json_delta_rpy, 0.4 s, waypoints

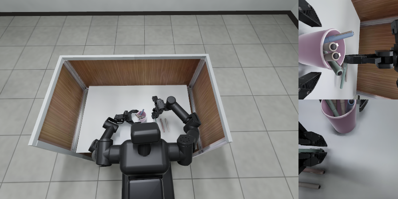R 387 -90 63, -8 18 -98, 24 -95 -19, 16. L 401 37 43, 16 -94 -30, -99 -17 0, 108. Camera -116 -19 1400, 46 -1 -89, -2 -100 0

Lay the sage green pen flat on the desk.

{"right": {"position": {"x": 1.5, "y": -11.6, "z": -42.5}, "rotation": {"roll": -10.0, "pitch": 3.8, "yaw": -1.5}, "grip": 0.00}, "left": {"position": {"x": -9.9, "y": 59.7, "z": 24.5}, "rotation": {"roll": 0.2, "pitch": 0.0, "yaw": 0.2}}}
